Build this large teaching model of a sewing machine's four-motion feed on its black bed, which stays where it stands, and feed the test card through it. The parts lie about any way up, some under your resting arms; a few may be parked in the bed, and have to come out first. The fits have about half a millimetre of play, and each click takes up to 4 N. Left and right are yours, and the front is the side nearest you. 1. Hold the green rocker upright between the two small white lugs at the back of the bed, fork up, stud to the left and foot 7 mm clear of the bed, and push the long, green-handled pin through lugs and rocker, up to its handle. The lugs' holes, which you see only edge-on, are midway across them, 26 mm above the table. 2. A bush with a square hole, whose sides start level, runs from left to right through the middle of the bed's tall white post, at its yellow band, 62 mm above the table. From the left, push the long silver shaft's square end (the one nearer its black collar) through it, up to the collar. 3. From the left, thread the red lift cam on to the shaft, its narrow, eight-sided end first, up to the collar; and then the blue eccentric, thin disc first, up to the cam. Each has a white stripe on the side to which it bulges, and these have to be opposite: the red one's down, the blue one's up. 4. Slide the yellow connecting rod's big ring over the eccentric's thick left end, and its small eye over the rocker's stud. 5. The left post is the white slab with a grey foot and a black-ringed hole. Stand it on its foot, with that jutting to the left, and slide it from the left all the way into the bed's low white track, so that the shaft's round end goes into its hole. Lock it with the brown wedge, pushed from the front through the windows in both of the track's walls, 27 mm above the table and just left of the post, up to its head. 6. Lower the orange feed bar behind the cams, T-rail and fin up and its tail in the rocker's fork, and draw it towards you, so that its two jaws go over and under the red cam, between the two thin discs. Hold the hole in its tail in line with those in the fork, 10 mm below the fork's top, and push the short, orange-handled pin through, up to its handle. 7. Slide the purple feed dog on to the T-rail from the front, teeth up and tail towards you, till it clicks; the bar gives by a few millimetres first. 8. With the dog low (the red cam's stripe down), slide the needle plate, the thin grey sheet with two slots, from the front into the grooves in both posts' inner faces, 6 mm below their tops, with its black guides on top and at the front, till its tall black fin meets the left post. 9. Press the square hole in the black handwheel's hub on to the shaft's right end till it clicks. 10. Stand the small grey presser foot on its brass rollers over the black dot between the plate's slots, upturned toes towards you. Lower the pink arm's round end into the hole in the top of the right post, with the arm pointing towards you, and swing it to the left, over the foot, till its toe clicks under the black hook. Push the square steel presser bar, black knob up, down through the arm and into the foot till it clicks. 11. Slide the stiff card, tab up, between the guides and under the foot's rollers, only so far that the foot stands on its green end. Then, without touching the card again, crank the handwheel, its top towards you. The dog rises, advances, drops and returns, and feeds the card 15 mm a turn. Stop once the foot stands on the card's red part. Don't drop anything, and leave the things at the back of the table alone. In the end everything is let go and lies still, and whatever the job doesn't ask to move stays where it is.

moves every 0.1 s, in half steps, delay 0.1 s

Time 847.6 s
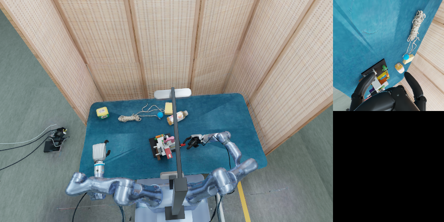C557 R531820383404500471480571567088e605765328 L399799373547569556488443581051e389739305

R504526486
R502526492
R501526497
R499526503
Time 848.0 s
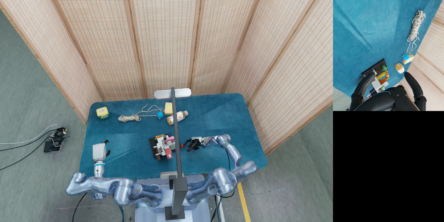C557 R532825381404500471480571567088e604768326 L399799373547569556488443581051e389739305

R497524504
R497520506
R498520508
R495518512
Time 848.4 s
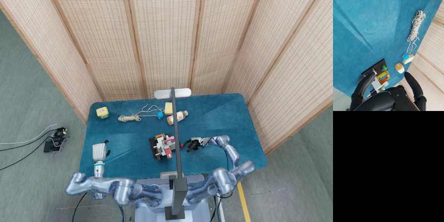C557 R531829382404500471480571567088e602769326 L399799373547569556488443581051e389739305

R495516512
R493512513
R493508516
R490506519
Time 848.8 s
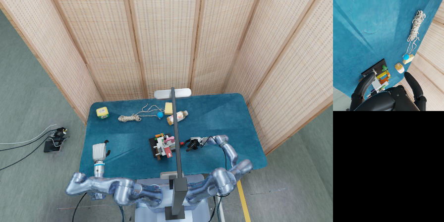C557 R531833385404501471480572567088e600770329 L399799373547569556488443581051e389739305

R489504522
R489500525
R488494527
R486486533
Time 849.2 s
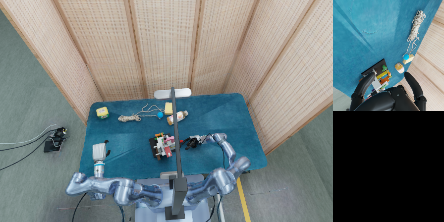C557 R530834389404501471480572567088e597770333 L399799373547569556488443581051e389739305

R485480536
R489484522
R492478518
R495470519
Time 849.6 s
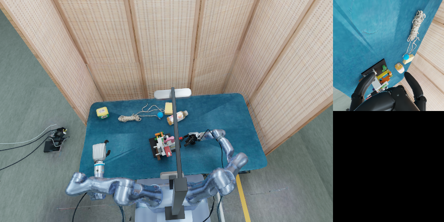C557 R528831394404500471480572567088e595767338 L399799373547569556488443581051e389739305

R495460519
R497460511
R497474504
R499490503
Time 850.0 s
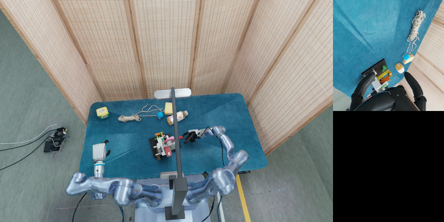C557 R527825397404500471480571567088e595765340 L399799373547569556488443581051e389739305

hold
hold
hold
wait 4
R501486497
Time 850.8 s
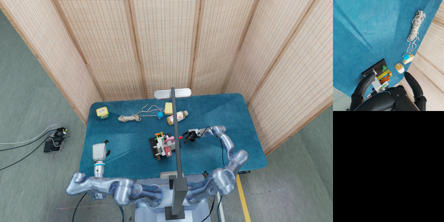C557 R527825397404500471480571567088e596764340 L399799373547569556488443581051e389739305

R502476495
R506476490
R508478486
R508482482
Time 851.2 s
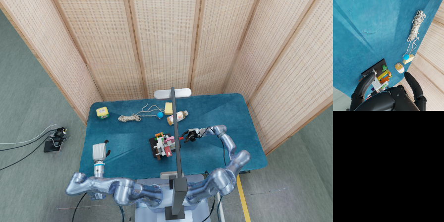C557 R527820396404500471479571567088e598763339 L399799373547569556488443581051e389739305

R507486480
R510492476
R511494475
R512500473
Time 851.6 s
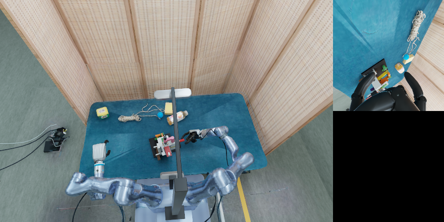C557 R528817392404500471479571567088e601763336 L399799373547569556488443581051e389739305

R511504474
R510508472
R511512474
R510518476
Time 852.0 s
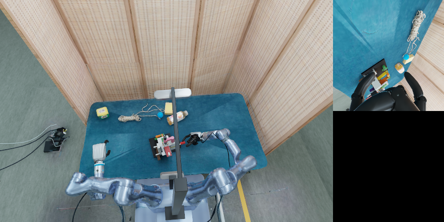C557 R530817386404500471479571567088e604764331 L399799373547569556488443581051e389739305

R508520477
R504522479
R504526482
R502528487
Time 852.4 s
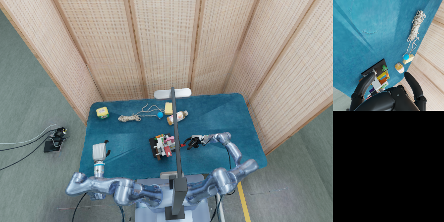C557 R532821383404500471480571567088e605766327 L399799373547569556488443581051e389739305

R501530490
R501530497
R500528500
R497524504
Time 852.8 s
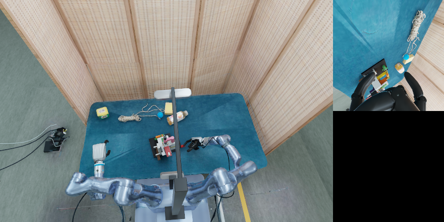C557 R532826381404500471480571567088e604768326 L399799373547569556488443581051e389739305

R494524506
R495522507
R495520507
R494516510
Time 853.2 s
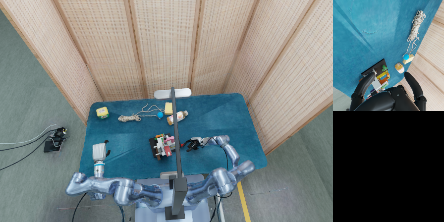C557 R531830383404500471480571567088e602769327 L399799373547569556488443581051e389739305

R493516513
R493514516
R491510517
R488506520
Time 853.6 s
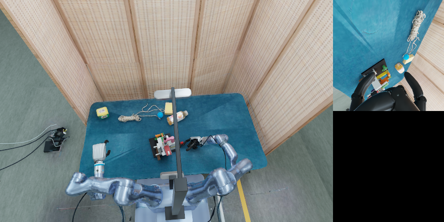C557 R531833386404501471480572567088e599770330 L399799373547569556488443581051e389739305

R489502525
R486496528
R485492531
R485482531
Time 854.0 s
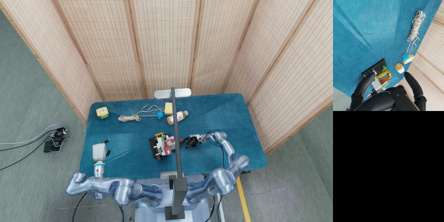C557 R529833391404501471480572567089e597769334 L399799373547569556488443581051e389739305

R484474529
R488468523
R493466516
R497464506
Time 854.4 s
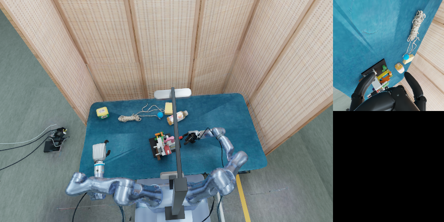C557 R527828397404500471480572567089e595766339 L399799373547569556488443581051e389739305

R498464501
R502470495
R506474490
R507478484
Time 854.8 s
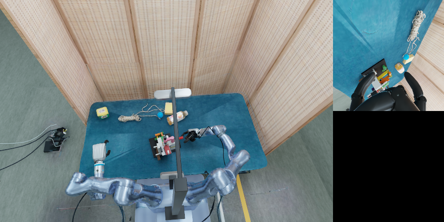C557 R527821396404500471480571567089e597764340 L399799373547569556488443581051e389739305

R509482483
R510486481
R509490479
R509494475
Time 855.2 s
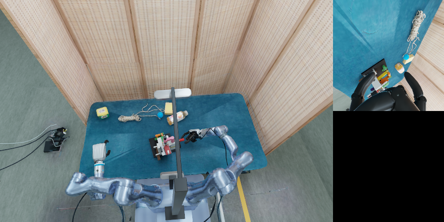C557 R528817393404500471479571567089e601763337 L399799373547569556488443581051e389739305

R511498474
R512504473
R512508473
R511514474
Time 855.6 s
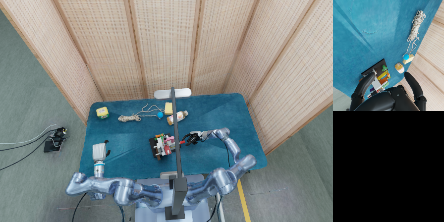C557 R529816388404500471479571567089e604763333 L399799373547569556488443581051e389739305

R509516475
R506520478
R504524479
R505528484
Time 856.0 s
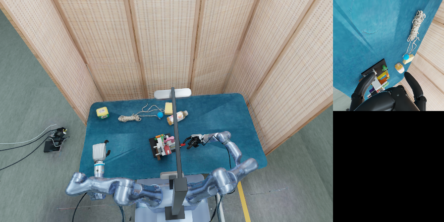C557 R531820383404500471480571567089e605765328 L399799373547569556488443581051e389739305

R504528486
R501528493
R500530496
R498528501
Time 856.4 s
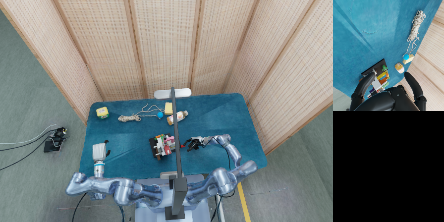C557 R532825382404500471480571567089e604767326 L399799373547569556488443581051e389739305

R498526501
R496524505
R495522507
R494520510
